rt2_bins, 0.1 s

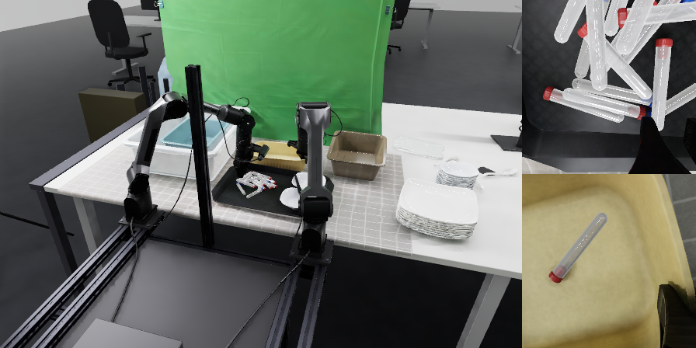R 446 -192 57, 33 -1 -94, -19 -98 -6, 8. L 260 19 63, 1 8 -100, -100 0 -1, 26. Camera -906 -398 774, 83 24 -50, 28 -96 0

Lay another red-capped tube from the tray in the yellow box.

0 128 128 128 128 128 128 250 128 128 126 129 129 128 188
